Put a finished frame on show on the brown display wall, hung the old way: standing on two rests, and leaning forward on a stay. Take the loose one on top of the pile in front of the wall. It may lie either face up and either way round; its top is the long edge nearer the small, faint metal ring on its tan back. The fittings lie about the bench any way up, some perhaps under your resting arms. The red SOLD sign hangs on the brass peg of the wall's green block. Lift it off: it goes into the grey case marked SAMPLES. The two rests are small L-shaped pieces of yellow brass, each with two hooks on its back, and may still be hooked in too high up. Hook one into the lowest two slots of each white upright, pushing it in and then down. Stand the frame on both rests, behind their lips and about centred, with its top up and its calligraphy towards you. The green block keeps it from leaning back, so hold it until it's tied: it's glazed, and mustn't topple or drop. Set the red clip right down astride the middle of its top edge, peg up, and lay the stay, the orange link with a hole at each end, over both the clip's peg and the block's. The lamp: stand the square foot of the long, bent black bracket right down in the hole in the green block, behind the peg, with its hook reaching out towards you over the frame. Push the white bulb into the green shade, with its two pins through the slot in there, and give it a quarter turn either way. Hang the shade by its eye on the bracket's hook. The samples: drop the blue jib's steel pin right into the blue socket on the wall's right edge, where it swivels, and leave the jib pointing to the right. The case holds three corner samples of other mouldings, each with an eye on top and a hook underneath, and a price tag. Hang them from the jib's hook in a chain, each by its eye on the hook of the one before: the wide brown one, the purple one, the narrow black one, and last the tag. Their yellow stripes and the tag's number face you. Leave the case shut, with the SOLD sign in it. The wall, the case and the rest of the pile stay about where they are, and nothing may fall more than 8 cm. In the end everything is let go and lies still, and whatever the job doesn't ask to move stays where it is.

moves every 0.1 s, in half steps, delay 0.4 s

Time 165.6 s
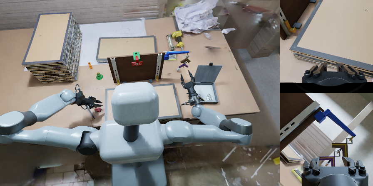C562 R581754430475478594571429502064e628709298 L425788379560577524532504405027e354674295

R502496500
R502496500
R502496502
R502496502
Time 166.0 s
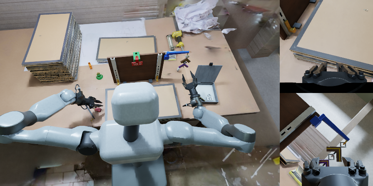C562 R583750427476477594571430501064e627707290 L425788379560577524532504405027e354674295

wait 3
R474490500499496490500e499502484
R420468498500488470500e495508458
R389446494501486458500e489516439
R419446494504492468500e490516447
R467464494503496488500e494510472
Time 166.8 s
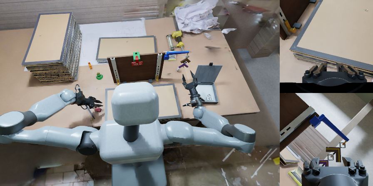C562 R582749427476478594570428501064e627708289 L425788379560577524532504405027e354674295

R494488496
hold
hold
hold
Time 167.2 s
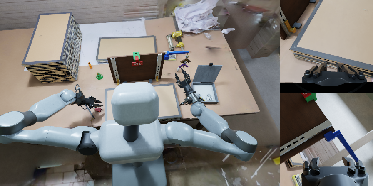C562 R565743426464486592550414506064e626710281 L425788379560577524532504405027e354674295

R452494508502492494500e504508520
R345478524506470473500e511520569
R235452524512450453500e516524625
R202426507522446440500e510508656
R242422486528454442500e499486648
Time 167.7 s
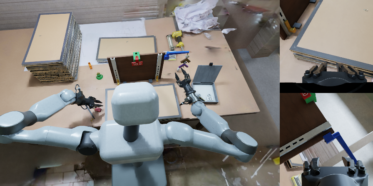C562 R564742426463486592549413506064e626711282 L425788379560577524532504405027e354674295

R334438481525472460500e494478603
R427474486511488485500e496490546
R479496494
hold
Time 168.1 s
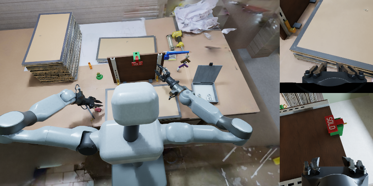C562 R518736429436498577512401507064e627713301 L425788379560577524532504405027e354674295

hold
hold
hold
hold
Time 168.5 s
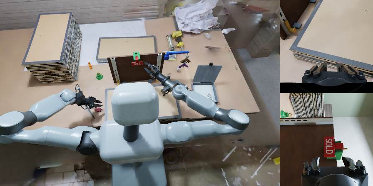C562 R503730427429500571500400500064e627711312 L425788379560577524532504405027e354674295

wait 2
R496500504500498500485
R493502509502498500485
R491502511502498500490
R489504509502498500500
R490504507
R490506507
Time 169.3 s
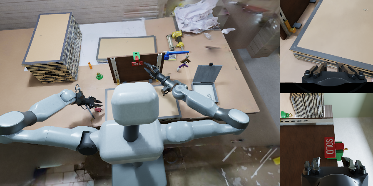C562 R503730428429500570500400500056e627711313 L425788379560577524532504405027e354674295

R494504504500498500500
R494502504
R494502506
R492502507
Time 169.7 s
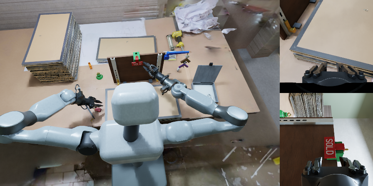C562 R501730430428498570500400498050e626710317 L425788379560577524532504405027e354674295

R492502507
R492502507
R490502505
R492500505
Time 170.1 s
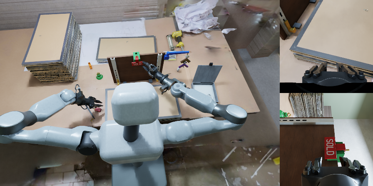C562 R500731431428498569500400498050e625710319 L425788379560577524532504405027e354674295

R492500505
R494500506
R496500502
hold
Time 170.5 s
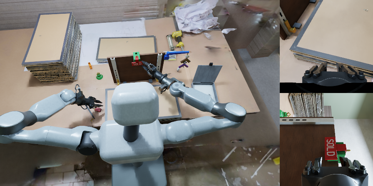C562 R498731432428498569500400498050e625709322 L425788379560577524532504405027e354674295

hold
hold
R500498500502500500460
R500498500502500500460
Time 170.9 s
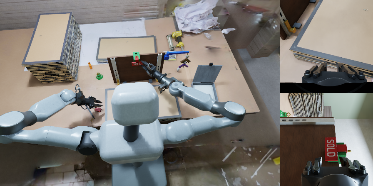C562 R497731433428498569500400498050e624709323 L425788379560577524532504405027e354674295

R500500500500500500461
R500500500500500500467
R500500500500500500467
R500500500500500500467
hold
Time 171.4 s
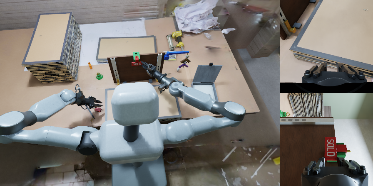C562 R497731433428498569501400498033e624709323 L425788379560577524532504405027e354674295

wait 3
R500482500
R500462500
R503442490
R504436480
R504456474
R504474472
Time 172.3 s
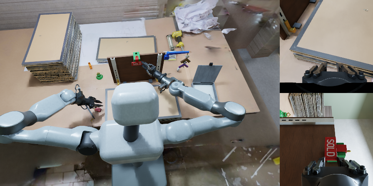C562 R497730433428499569500400499033e625709322 L425788379560577524532504405027e354674295

R506488471
R506486471
R506488471
R504486470
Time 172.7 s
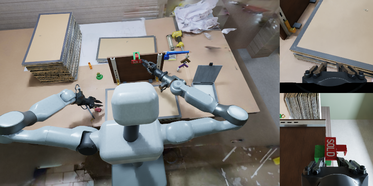C562 R497721429428498569500400498033e626710317 L425788379560577524532504405027e354674295

R504488470
R504488474
R508460451
R510430427
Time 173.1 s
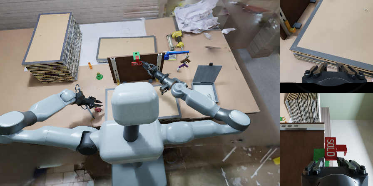C562 R498719423428499569500400498033e627711311 L425788379560577524532504405027e354674295

R508440449
R507472483
R502496500
hold
